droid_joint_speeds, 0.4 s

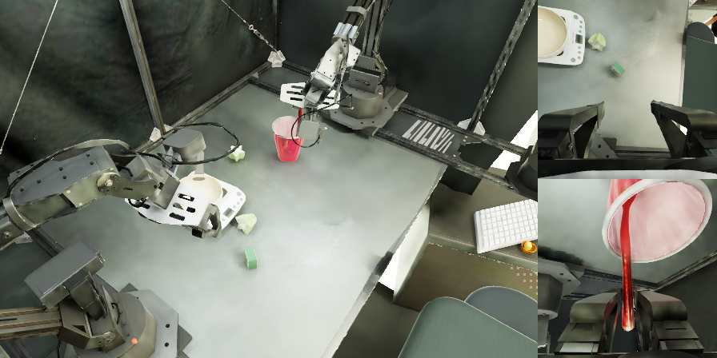R joints 7 3 26 -28 93 -21, 73 -230 148, 51 -41 -76, 76 62 18, 10. L joints -22 -52 43 4 70 -31, -60 281 241, -15 -48 -86, -96 -13 24, 54. Camera -383 514 751, 42 -55 -72, -79 -61 0

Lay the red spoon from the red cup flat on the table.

[0.00, -0.13, -0.15, -0.01, 0.25, -0.13, 1.00, 0.00, 0.00, 0.00, 0.00, 0.00, 0.00, 0.00]
